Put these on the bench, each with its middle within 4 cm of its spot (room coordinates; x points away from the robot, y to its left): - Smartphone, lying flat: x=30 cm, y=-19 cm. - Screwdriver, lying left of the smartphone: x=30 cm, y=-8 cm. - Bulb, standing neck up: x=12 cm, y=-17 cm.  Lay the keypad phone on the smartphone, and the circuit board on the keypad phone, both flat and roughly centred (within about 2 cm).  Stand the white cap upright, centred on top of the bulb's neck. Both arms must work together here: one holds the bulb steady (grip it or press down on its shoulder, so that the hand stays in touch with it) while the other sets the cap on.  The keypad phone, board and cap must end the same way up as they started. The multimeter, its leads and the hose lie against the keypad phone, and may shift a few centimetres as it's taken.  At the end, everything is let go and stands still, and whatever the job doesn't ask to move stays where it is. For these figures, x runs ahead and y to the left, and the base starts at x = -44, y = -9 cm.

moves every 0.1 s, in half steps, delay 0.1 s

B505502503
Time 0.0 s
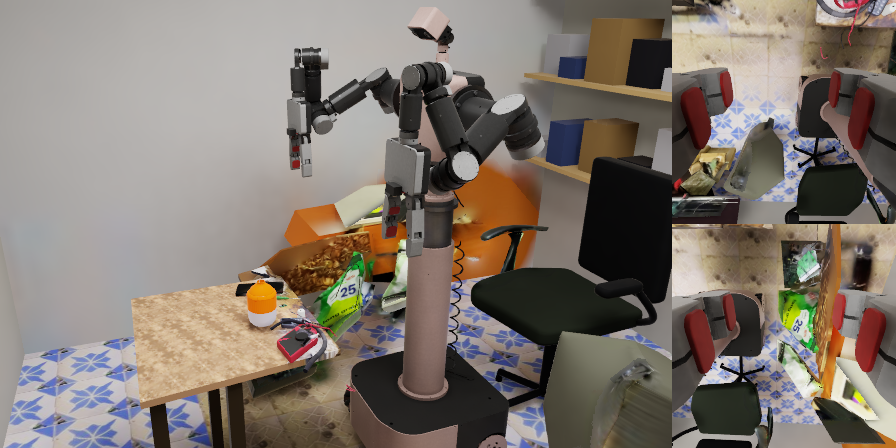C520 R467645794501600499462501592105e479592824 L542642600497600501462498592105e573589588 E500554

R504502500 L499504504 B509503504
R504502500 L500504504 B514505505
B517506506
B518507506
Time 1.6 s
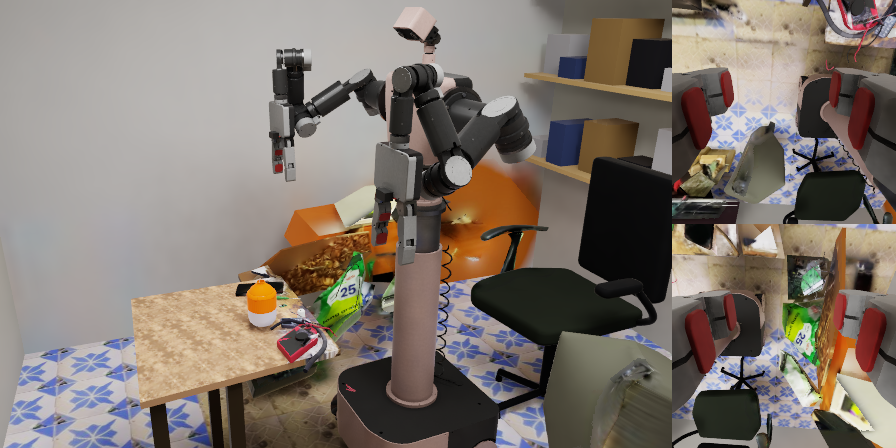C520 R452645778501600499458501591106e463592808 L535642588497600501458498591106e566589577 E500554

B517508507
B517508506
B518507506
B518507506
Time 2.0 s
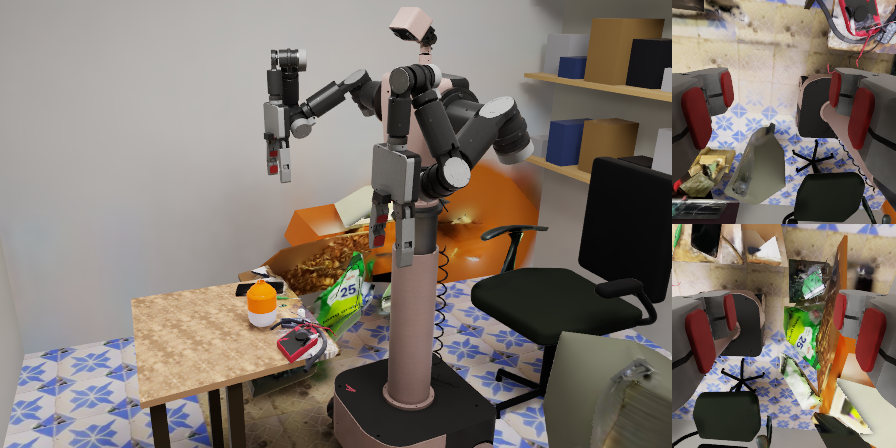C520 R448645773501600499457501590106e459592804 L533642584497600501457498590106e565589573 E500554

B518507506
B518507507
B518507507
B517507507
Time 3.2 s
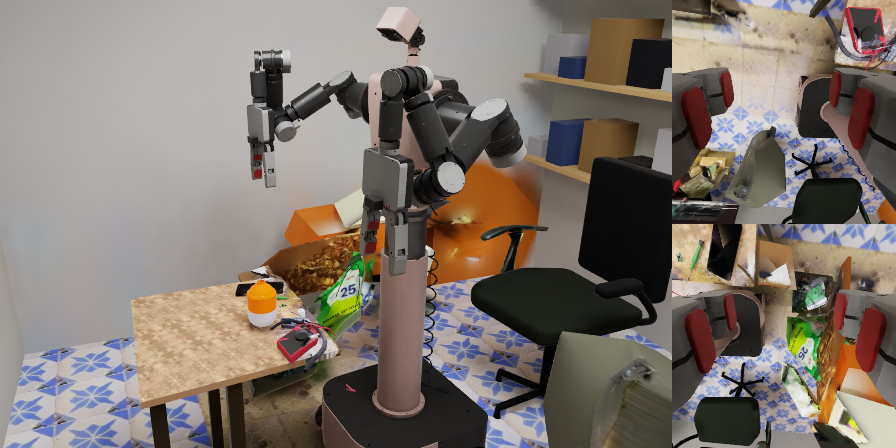C520 R435645759501600499454501589106e445592789 L527642572497600501454498589106e559589563 E500554

B518507506
B518507506
B517508507
B517508507
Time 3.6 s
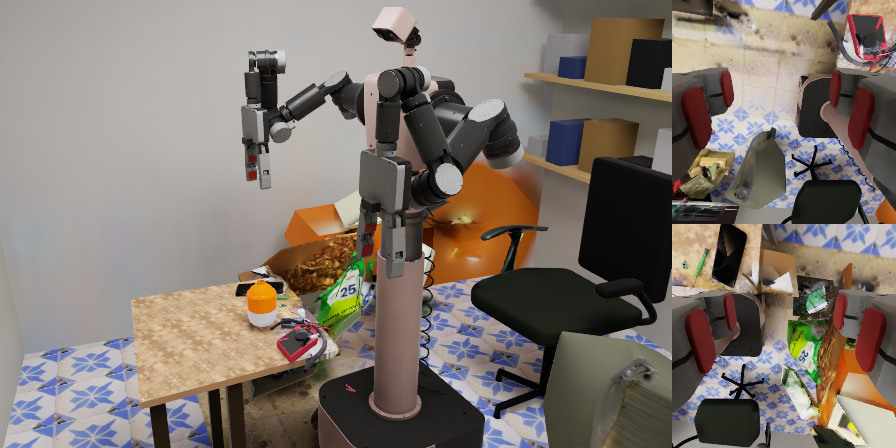C520 R431645754501600499453501588106e441592785 L525642569497600501453498588106e558589560 E500554

B517508507
B518507507
B518507506
B518507506
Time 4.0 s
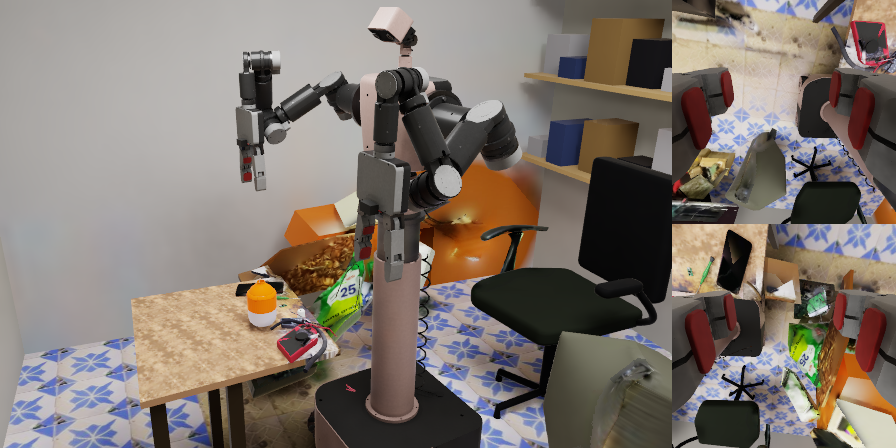C520 R427645749501600499452501587106e437592779 L524642565497600501451498587106e556589556 E500554

B518507506
B518507506
B518507506
B518507507
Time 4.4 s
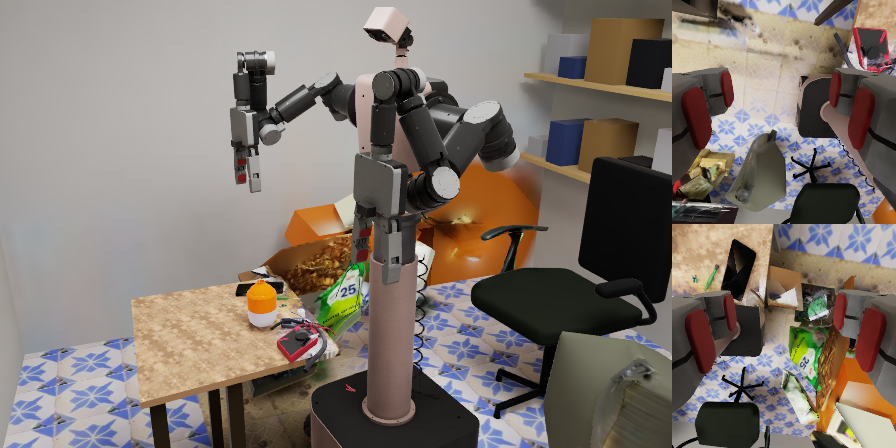C520 R424645744501600499451501587106e432592775 L522642561497600501450498587106e555589553 E500554

B518508507
B518508507
B518508506
B517507506
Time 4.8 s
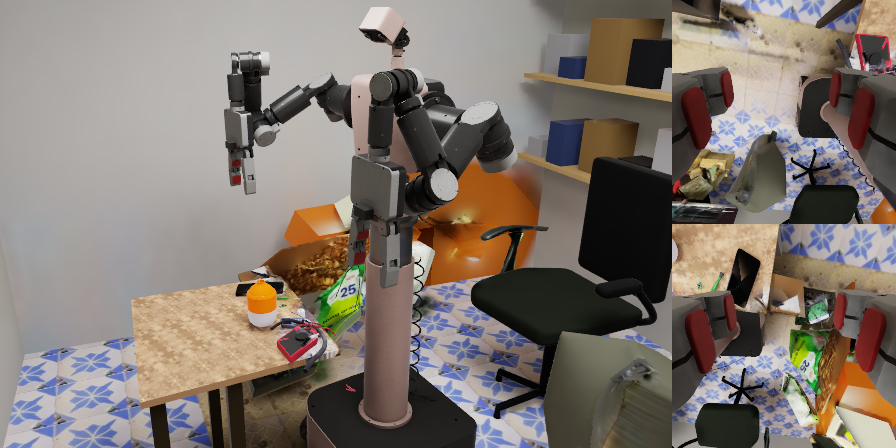C520 R420645738501600499449501586106e428592769 L521642557497600501449498586106e553589549 E500554

B517507506
B517507506
B518507506
B518507507
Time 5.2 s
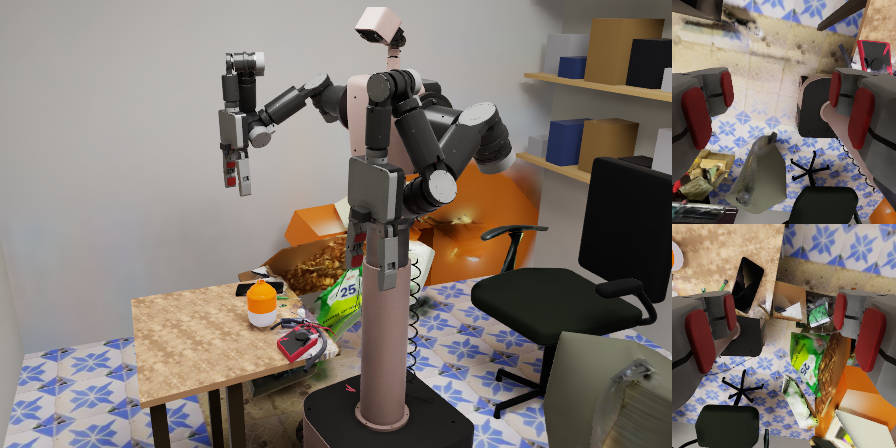C520 R416645733501600499449501586106e424592764 L519642553497600501448498586106e552589546 E500554

B518507507
B518507507
B518507507
B518507506
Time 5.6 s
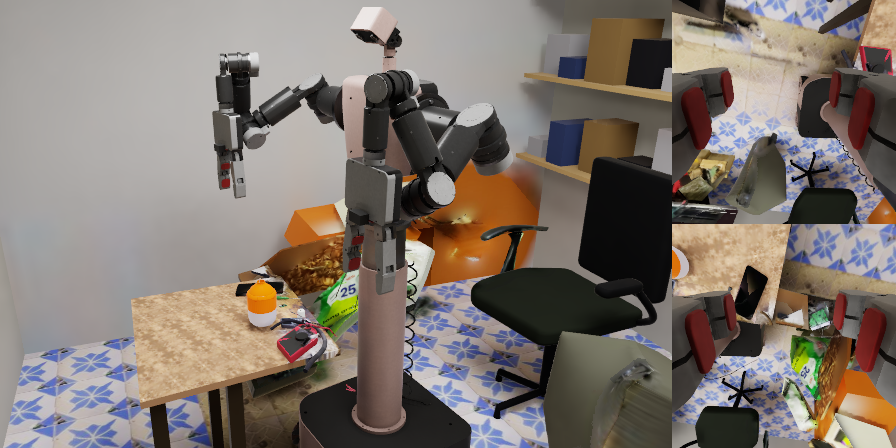C520 R412645728501600499447501585106e420592759 L517642549497600501447498585106e550589542 E500554

B518508506
B513506504
B508504503
hold
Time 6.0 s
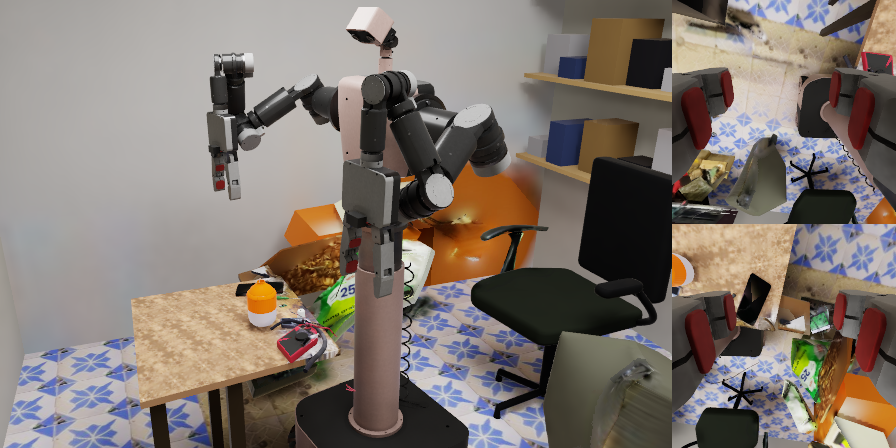C520 R409645723501600499447501585106e417592755 L516642545497600501446498584106e549589539 E500554

hold
hold
hold
R499500497498502499500e500502500
R501500487495508497500e501504498
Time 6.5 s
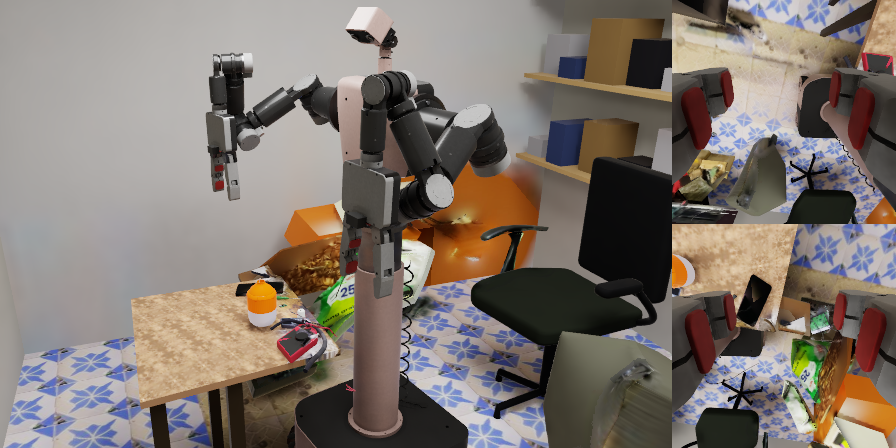C520 R409645722501600499447502585106e416592754 L516642545497600501446498584106e549589538 E500554

R502500473490516496500e503508495
R503500462485524493500e507514493
R503500453482532491500e508518491
R504498444478540486500e511522490
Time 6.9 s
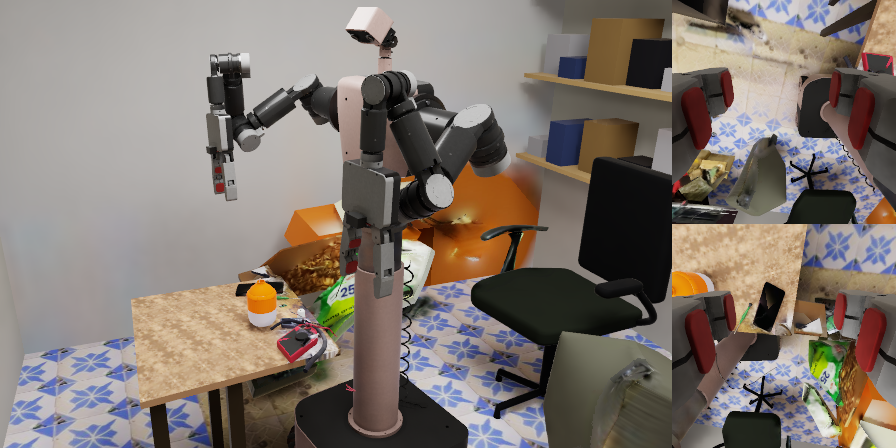C520 R409645716505599490460511591106e417594753 L516642545497600501446498584106e549589538 E500554

R502494436476546483500e513524487
R501492430473554479500e517528484
R497492428472558473500e519532484
R495490429472562466500e523534481
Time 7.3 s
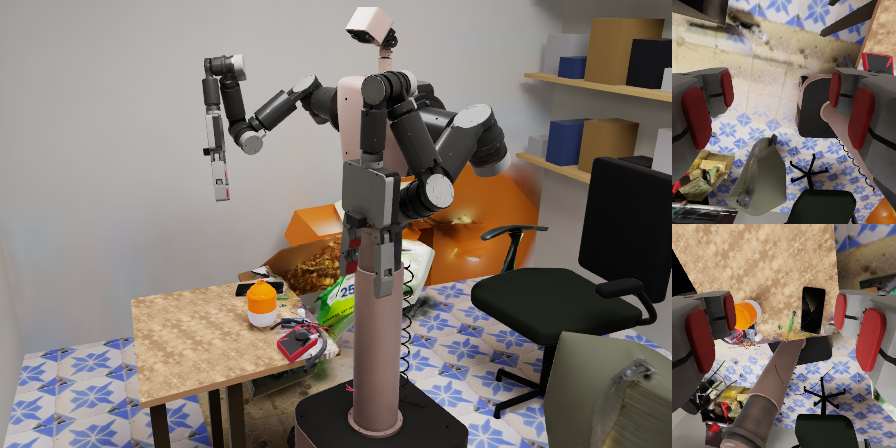C520 R409643702510594469498532595106e420599750 L516642545497600501446498584106e549589538 E500554

R491490431471568459500e527536479
R489492434472570454500e531538477
R485496441474574446500e534540476
R480502448474576439500e537538474
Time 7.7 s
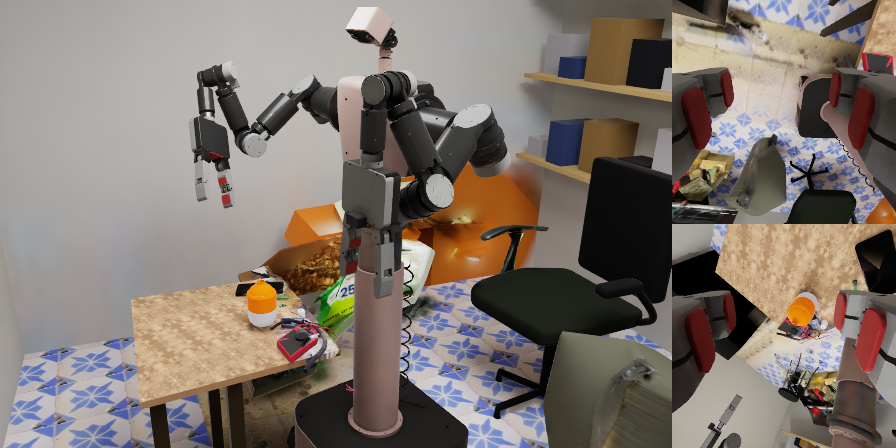C520 R406641688515581443556541572106e426607745 L516642545497600501446498584106e549589538 E500554

R480512457475576433500e541538471
R482522465479574428500e544536471
R484532473482574423500e546534472
R490546482483572417500e548532471
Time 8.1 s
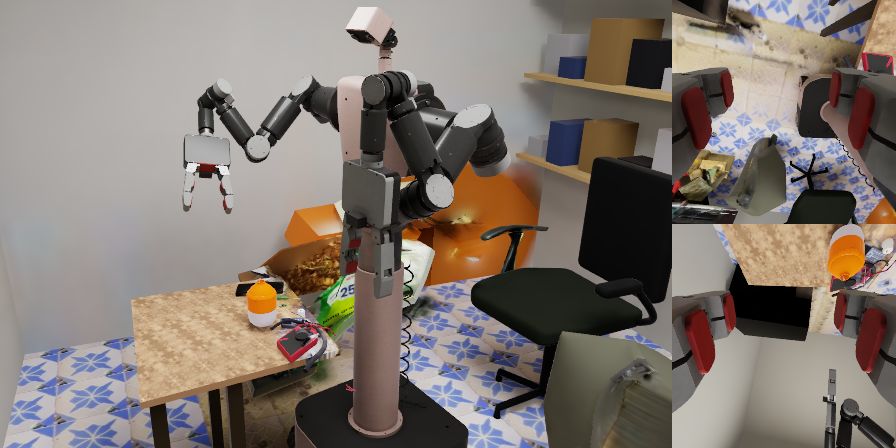C520 R402644680512561422598507521106e434615740 L516642545497600501446498584106e549589538 E500554

R497560489484570412500e552528469
R508572495487568410500e555526468
R524584499488564408500e557522469
R539590501488560408500e557518469
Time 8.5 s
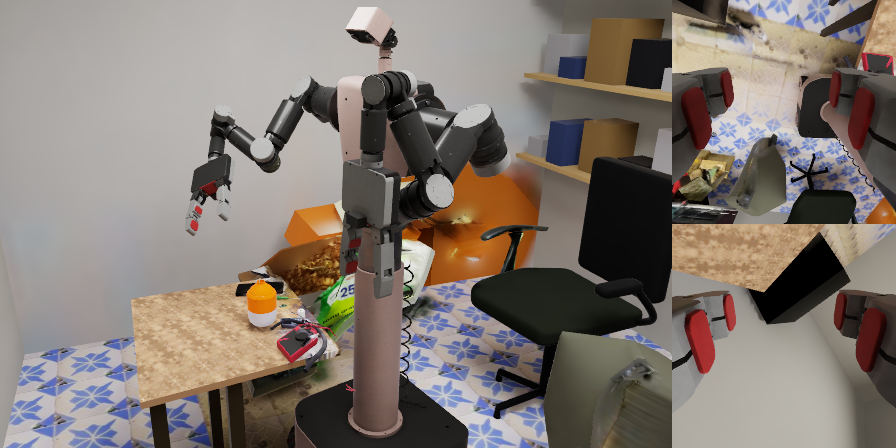C520 R401658678503547412579444473106e445620733 L516642545497600501446498584106e549589538 E500554

R557594500491558408500e555514468
R571596499492554406500e554510470
R586592497493550409500e550506472
R597586494495544412500e549502474
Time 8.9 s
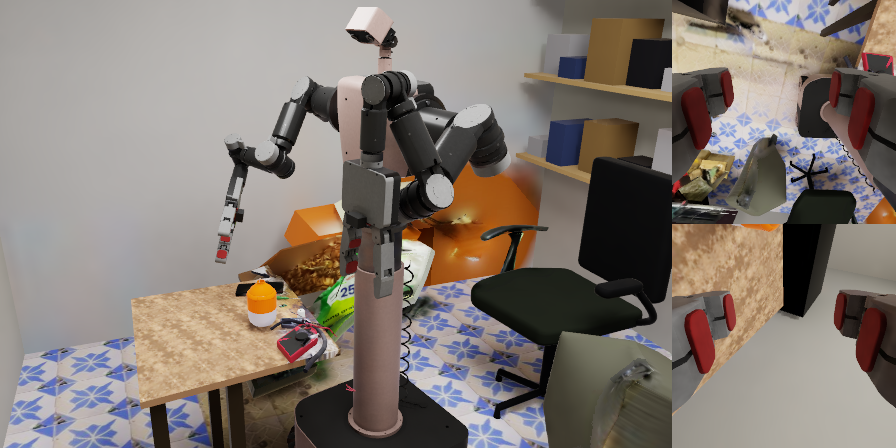C520 R414678678495542409509410458106e457623727 L516642545497600501446498584106e549589538 E500554

R606578492496540415500e545500476
R612568489496538420500e542498477
R614558486497534425500e540496478
R613546485498530431500e536494480
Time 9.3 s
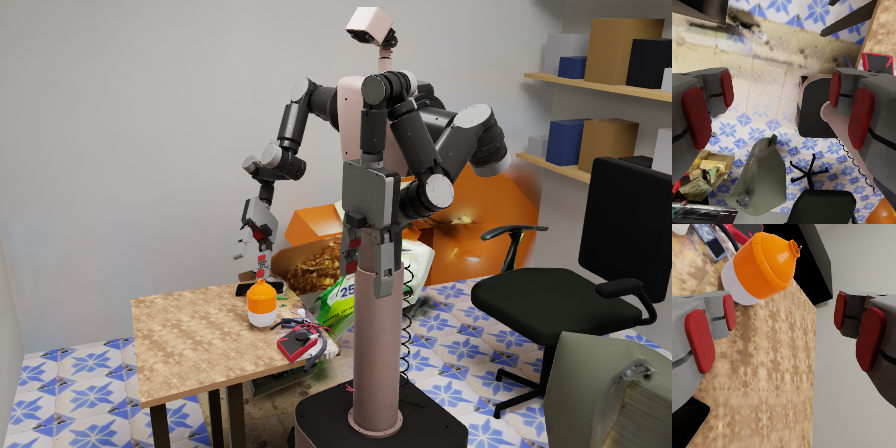C520 R436694676494543410443424468106e466623722 L516642545497600501446498584106e549589538 E500554

R604534484498526438500e531494484
R594526485498522447500e526494485
R582518485498518457500e521494489
R567512487500514465500e518494490
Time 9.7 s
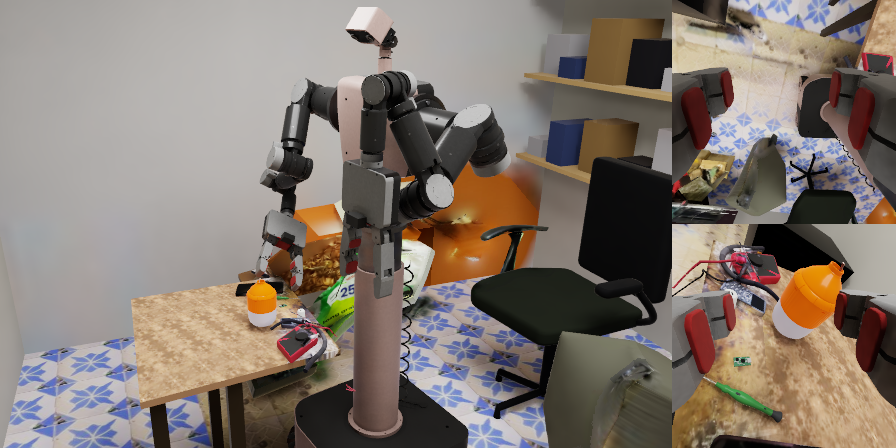C520 R457701673496544410412457482106e472622718 L516642545497600501446498584106e549589538 E500554

R548506490500508474500e511496493
R526502495499504486500e506500499
R508500498e503500499
hold
